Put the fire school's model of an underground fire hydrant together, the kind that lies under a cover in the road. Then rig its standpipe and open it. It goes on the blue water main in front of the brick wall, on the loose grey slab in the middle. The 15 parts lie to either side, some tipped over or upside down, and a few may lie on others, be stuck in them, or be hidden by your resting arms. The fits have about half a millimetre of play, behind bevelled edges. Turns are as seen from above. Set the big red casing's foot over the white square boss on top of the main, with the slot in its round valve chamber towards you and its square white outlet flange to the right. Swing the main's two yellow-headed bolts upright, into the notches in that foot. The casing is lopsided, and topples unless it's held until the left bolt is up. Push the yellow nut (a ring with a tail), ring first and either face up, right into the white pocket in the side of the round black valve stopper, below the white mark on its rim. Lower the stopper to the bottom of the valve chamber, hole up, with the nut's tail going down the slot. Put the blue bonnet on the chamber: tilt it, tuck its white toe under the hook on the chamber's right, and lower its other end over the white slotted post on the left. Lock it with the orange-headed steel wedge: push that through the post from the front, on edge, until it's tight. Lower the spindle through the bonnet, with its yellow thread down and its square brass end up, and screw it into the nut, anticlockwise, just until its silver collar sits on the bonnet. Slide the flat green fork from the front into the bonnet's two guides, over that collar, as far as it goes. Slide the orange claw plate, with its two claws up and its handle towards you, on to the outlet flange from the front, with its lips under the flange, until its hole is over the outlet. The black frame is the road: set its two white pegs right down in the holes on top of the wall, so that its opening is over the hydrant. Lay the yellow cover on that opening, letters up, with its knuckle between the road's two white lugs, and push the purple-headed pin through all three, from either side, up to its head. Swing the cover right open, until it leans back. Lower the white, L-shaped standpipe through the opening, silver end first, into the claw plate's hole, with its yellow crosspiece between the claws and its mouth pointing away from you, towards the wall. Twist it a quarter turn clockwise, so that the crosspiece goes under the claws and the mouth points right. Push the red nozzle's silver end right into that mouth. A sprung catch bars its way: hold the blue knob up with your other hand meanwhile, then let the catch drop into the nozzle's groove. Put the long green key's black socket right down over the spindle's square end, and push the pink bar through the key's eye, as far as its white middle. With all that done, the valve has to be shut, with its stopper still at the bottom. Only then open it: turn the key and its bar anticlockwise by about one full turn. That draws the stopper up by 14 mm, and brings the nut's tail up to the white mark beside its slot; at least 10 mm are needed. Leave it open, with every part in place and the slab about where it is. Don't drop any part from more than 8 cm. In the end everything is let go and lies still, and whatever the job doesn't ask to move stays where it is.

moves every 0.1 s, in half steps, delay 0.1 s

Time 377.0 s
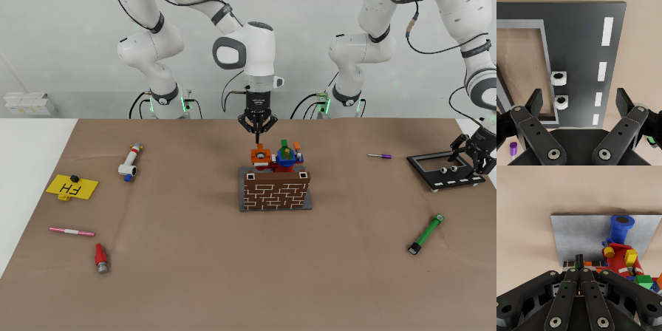C552 R512680417500593464600501502000e425574509 L685703403478595479516482403087e627580489

R497496505
R497496505
R497498510
R497498515
R496500518
R496500521
R496502518
R497502515
R496502511
R497502505
R496502501
R496502498
R495502494
R497502490
R497502487
R499502486
R500502487
R503504488
R504504489
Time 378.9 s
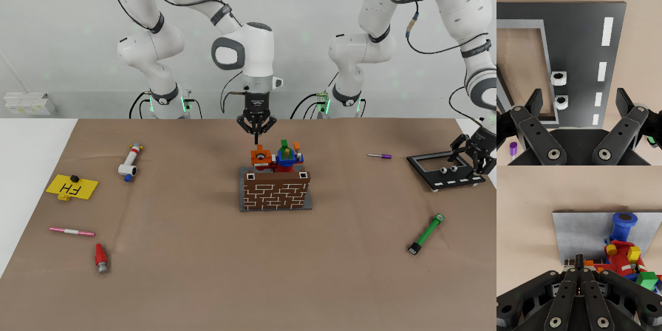C552 R511679415500593464600501502000e425574508 L685703403478595479516482403087e627580489

R505506493
R506506495
R508506497
R508506497
R508506497
R505506496
R503506498
